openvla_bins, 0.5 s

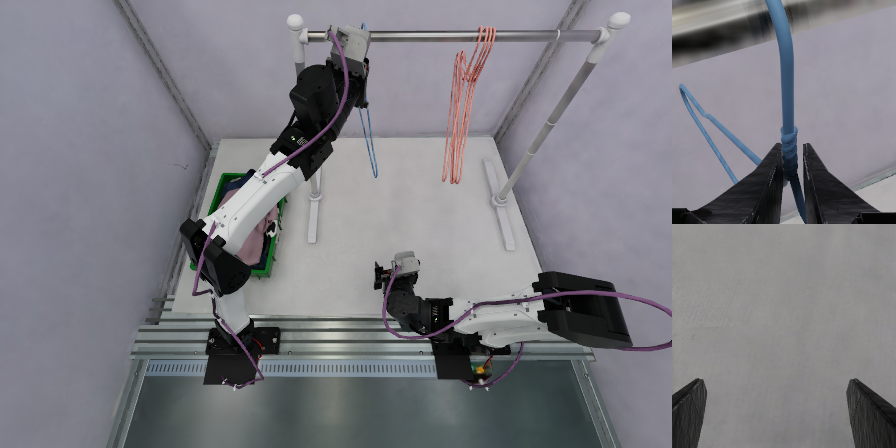R 142 106 795, -18 -76 63, 98 -19 5, 59. L 59 -326 607, 42 -87 24, 90 40 -16, 8. Camera 847, -4 -50 -87

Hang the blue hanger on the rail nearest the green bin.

128 128 128 128 128 128 178 128 128 128 128 128 128 0
